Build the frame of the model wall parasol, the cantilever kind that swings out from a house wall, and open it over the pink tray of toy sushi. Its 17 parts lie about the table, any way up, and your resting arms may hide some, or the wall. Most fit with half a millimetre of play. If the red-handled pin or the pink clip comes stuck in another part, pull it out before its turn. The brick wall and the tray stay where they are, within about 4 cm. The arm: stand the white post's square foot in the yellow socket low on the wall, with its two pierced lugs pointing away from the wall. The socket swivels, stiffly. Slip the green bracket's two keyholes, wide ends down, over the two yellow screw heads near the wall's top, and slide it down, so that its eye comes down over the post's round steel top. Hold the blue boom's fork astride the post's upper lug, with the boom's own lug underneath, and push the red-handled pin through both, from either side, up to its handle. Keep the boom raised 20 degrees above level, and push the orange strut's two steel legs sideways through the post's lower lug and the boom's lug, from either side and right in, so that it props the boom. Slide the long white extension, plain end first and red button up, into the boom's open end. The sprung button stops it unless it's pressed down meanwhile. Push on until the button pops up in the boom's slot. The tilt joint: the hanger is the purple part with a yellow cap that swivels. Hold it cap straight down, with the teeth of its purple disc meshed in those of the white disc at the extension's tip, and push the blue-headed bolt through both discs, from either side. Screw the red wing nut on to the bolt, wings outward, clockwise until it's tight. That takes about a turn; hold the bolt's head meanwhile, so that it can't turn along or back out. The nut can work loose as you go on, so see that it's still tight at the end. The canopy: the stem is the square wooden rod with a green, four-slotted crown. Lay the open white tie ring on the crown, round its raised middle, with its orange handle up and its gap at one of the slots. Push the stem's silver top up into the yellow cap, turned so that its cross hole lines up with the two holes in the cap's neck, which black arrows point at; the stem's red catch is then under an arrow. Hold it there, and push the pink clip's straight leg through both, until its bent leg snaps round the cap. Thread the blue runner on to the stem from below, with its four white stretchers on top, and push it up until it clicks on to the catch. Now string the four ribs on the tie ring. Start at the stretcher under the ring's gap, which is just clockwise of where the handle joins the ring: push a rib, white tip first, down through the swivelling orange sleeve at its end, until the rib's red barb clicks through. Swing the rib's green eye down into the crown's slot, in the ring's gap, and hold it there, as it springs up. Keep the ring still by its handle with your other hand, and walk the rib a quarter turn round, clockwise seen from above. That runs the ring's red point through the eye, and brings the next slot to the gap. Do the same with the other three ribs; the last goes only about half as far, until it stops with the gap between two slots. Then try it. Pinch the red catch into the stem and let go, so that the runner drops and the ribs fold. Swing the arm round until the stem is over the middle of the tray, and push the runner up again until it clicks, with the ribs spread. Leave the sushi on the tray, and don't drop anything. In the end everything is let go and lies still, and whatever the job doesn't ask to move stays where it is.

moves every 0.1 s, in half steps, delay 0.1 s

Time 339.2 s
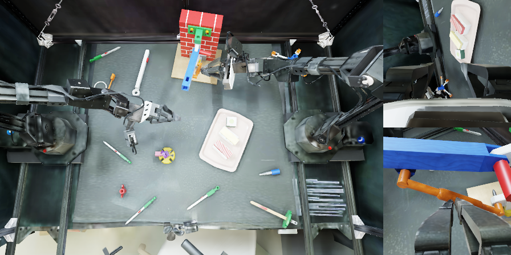C577 R512685346406533512520523595000 L493679299587547484542413475039

L503502492538510500500
L501502494538510502500
L501502494538510504500
L503500494538510504500
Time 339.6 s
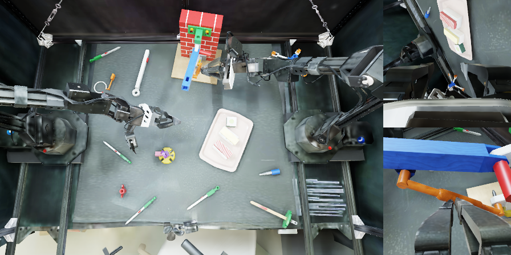C577 R512685346406533512520523595000 L493680299585551490540424450039

L502502496538510504500
R526494499 L500502496537508508500
R551490493 L500504496535508510500
R556498466504492498500 L499504494533508512500
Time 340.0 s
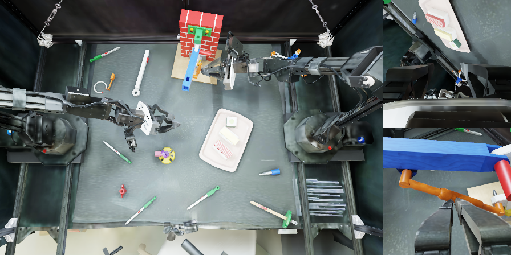C577 R514684346406533511520523595000 L492681299582557498539442429039

R545508438507482495500 L497506494531508513500
R527512435507480493500 L497504494523506511500
R512518427507476493500 L495506493521506512500
R503526420507472491500 L493508489521508514500
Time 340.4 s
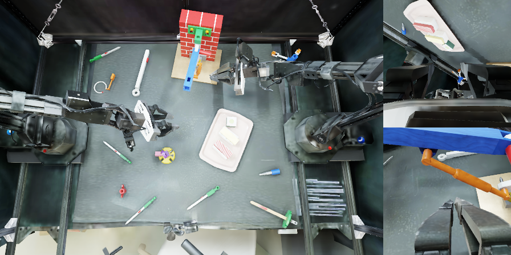C577 R520684338406535504511519597000 L491684299577563505539459418039

R497530413507472491500 L491508487518508516500
R493528413509470491514 L490510485514508518500
R487530412509468491511 L484514482514510520500
R488528424509470493508 L486514480512508519500
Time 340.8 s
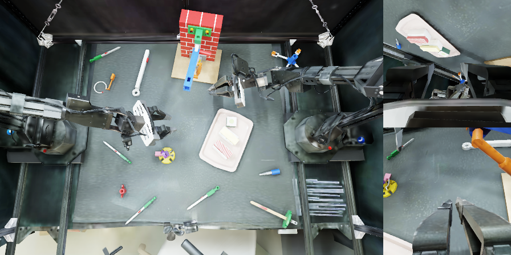C577 R518687324408539489494514599010 L488687297570571509537475410039

R480534427509472491511 L482514476510510519500
R469532430509470493511 L481516474510514521500
R465530432509470493507 L479516474510514521500
R459528435509472493512 L479516472508514521500
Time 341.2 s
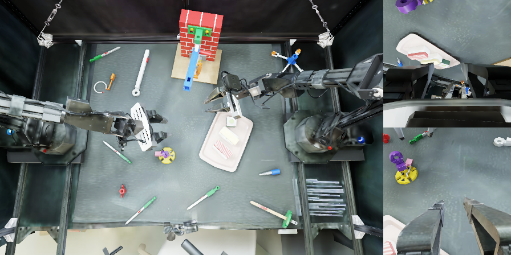C577 R513691311413543476478510597021 L484690294561579510531487406039

R452528437511474495512 L479516470506516521500
R449528434511474495507 L477518467506516521500
R467522454506482497500 L484510476502510514500
R466522456506484497512 L485512474502510514500
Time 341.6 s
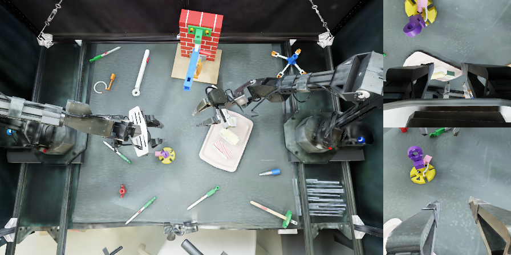C577 R505695301418546466464505593032 L480692290552585508523495403039

R461524454506482497512 L479514472502514518500
R452526437508478497507 L476518465502520520500
R467520452506484497500 L483514474501512514500
R469522454506486497500 L481514472501512514500
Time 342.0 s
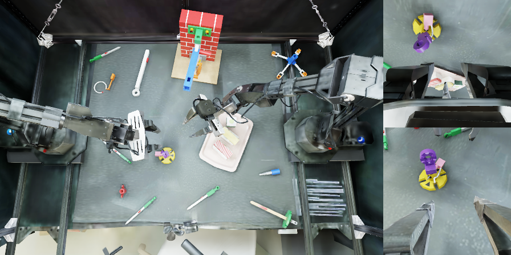C577 R498698293423549459454502589043 L476694286545589505514499401039

R463526452506486499500 L475514467500518518500
R458530441506484499500 L472516463500522520500
R460532445504488498500 L472518461500522520500
R462528460502494498500 L472518463498520520500
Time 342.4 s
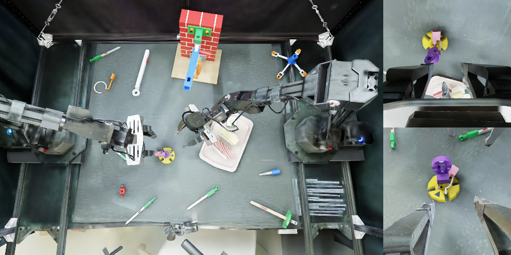C577 R491702284426550455448500585043 L472697280536593501501500400039

R467524472 L474516465498518518500
R478518484 L480514476499512514500
R489512491 L492518485499506508500
R498504496 L499522494
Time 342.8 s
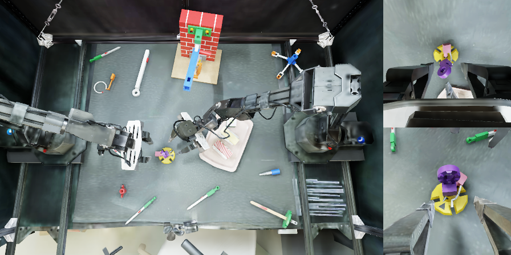C577 R486706281427551454447501585043 L468699277528596497492499400039

L500524498
L498524498500500504500
L494526501499498506500
L492528503499498506500
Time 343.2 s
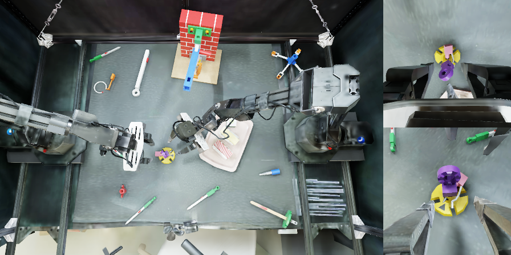C577 R486706281427551454447500585043 L469701276528596497491499400039

L492528503501498506500
L492524503501498506500
L493516505
L491512505
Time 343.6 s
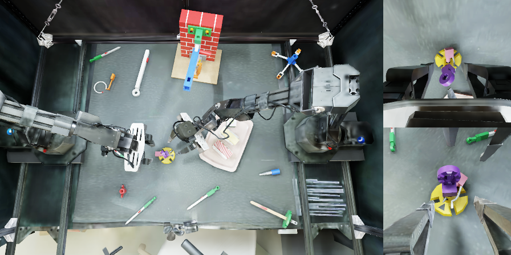C577 R486706281427551455447500585043 L469704276527596496491499400039

L494510503
L492512503
L491512505
L492510503
L492510503
L491510505
L494508503
L492510503
L492510503
L493510505
L492510503
L492510503
L492510503
L492508503
L492510503
L494508503
L494508503
L496506504
L496506504
L496506504
L496506504
L494506503
L496506504
R494504495500498502500 L496506504
R490506495 L496506504
R491508491 L496506504
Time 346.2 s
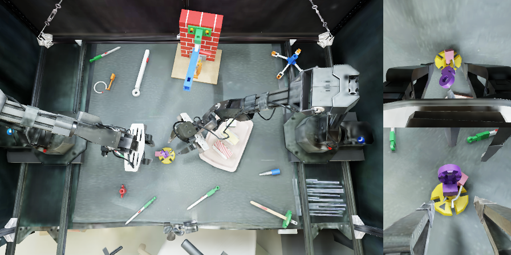C577 R487707280427551454447500585043 L469704276526596497491499400039

R485504490 L494506503
R483504492500498504500 L496506504
R483502492 L496506504
R485504494 L496504504
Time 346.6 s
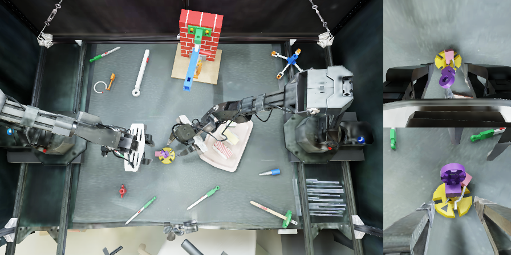C577 R485709279428551453446500584043 L469704276526596497491499400039

R483502494 L496506504
R485502494 L496506504
R485504492 L496506504
R482506496 L496506504
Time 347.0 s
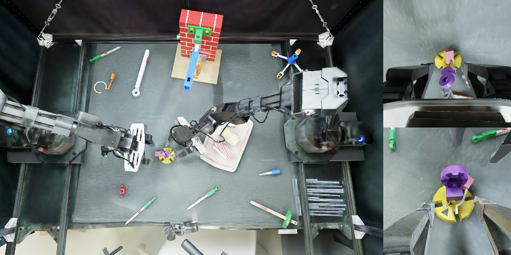C577 R484710278428550453445500584043 L469704276526596497491499400039

R482504496 L496506504
R480504496 L496506504
R481504492 L496504502
R481502494
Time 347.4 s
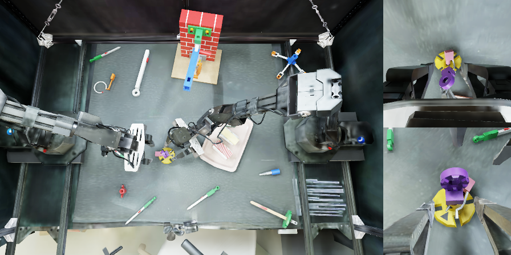C577 R482712277428550453446500584043 L469705276526597497491499400039

R486498497
R490496501
R490492503
R492494503
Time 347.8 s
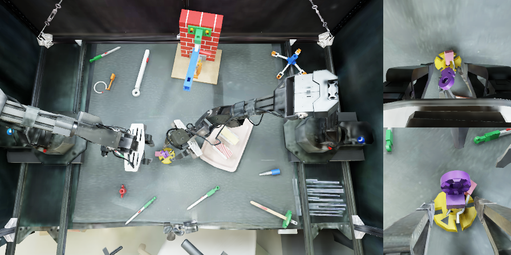C577 R481712276428550453445500584043 L468705276525597497492499400039

R492496503
R492494503
R494496503
R494496503
R494496501
R494494501
R494494501
R494498501
R494494503
R494496503
R494494501
R494496501
R494494501
R494494503
R494496501
R494494501
R494494501
R494494501
R494496501
R494496501
R496496502
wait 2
R498498502500500500460
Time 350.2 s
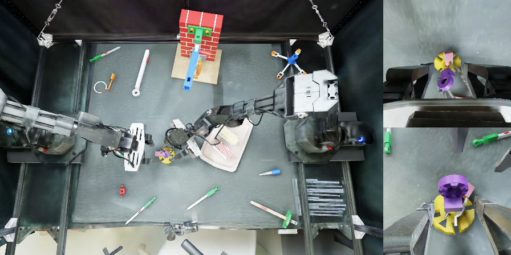C577 R480711276427550453445499584043 L468705276525597497492499400039

R500500502500500500460
R500500502500500500470
R500500502500502500480
R500500500500500500480
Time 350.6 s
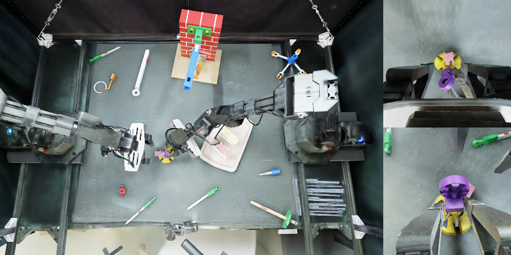C577 R480711276427550453445499584021 L468705276525597497492499400039

R500500500500500500480
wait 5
L500506502498498502500
L500512502
L500516504498496504500
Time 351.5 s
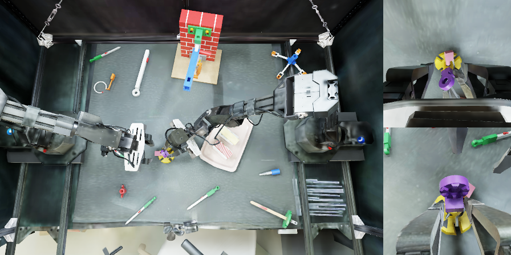C577 R480711276427550453446499584021 L468706276525597497493498400039

L500516502
L500518502498498502500
L504516502496498502500
L502518502
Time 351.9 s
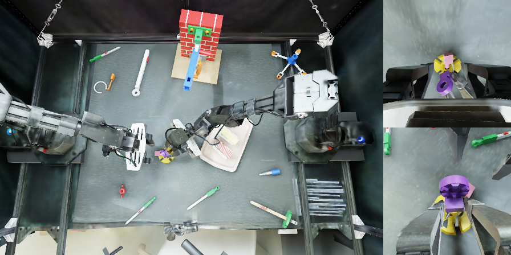C577 R480711276427550453446499584021 L469708277524597495495496400039

L502518502496498502500
L504518500494498501500
L504516502
L502516502496496502500
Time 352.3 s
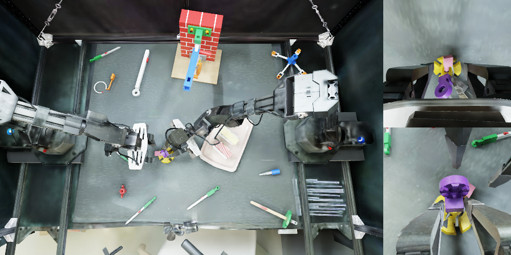C577 R480711276427550453446499584020 L469711277523597493496494400039

L502518502
L502518502496498502500
L502518502
L502518500
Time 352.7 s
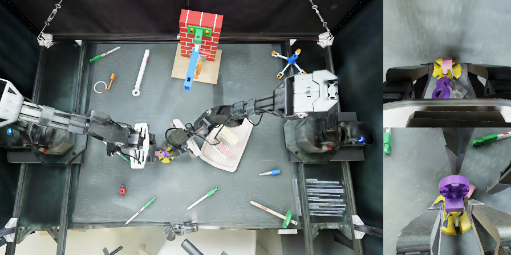C577 R480711276427550453445499584020 L470713277523597491498491400039

L502516500
L500516500
L502518500
L500518500
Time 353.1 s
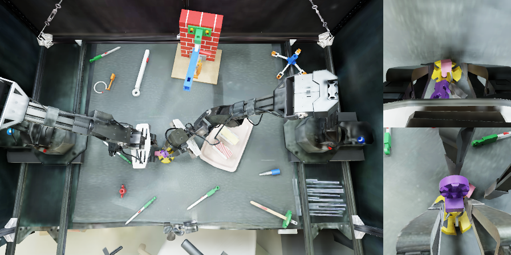C577 R480711276427550453445499584020 L471716277523597491498491400039

L500510500
L500506500
L500500498
L504494496
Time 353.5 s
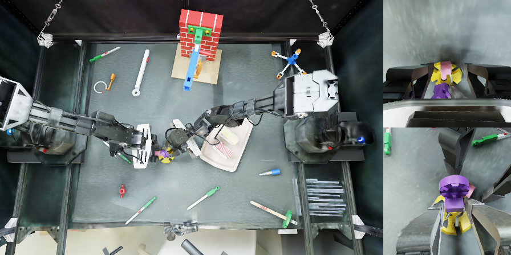C577 R480711276427550453445499584020 L471717277523597491498491400039

L502496498
L504496498
L506496499
L506494499
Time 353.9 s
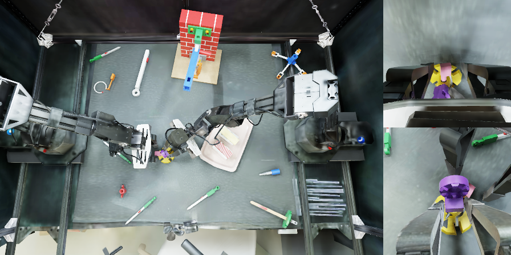C577 R480711276427550453445499584020 L470717277522597491498491400039

L506496499
L506494499
L506494497
L508494497
L508494497
L506494497
L506494497
L508494497
L508494497
L506494499
L506494497
L506494499
L506494497
L506494499
L508494499
L508494499
L506494499
L508494499
L508494499
L506494499
L506494499
L511496493
L511500489500504498500
L515500490
L517498490
L513498491
L509496491
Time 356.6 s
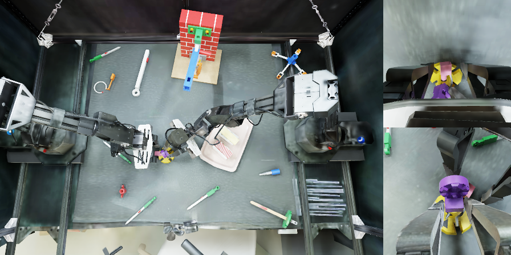C577 R480711276427550453445499584020 L472718277522597491498491400039

L505494494500500500500
L500494500498498502500
L500494498
L502494496
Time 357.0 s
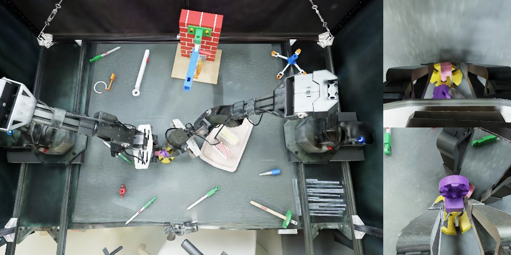C577 R480711276427550453445499584020 L471718277520597491500491400039

L506492499
L506494499
L506494501
L506494499
L506494499
L508492499
L506494499
L508492499
L508492499
L506492499
L506494499
L504494498
L506494499
L506494499
L506494499
L506492499
L506494499
L506494501
L506494499
L506494501
L504494498
L508492499
L506494499
L506494499500502498460
L506494501500500498460
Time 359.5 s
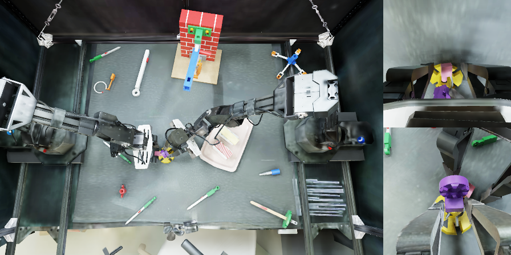C577 R480711276427550453445499584020 L471718277520597490499490400026

L506494499500502498474
L506494501500500498487
L508494499500500496487
L506494499500502498487
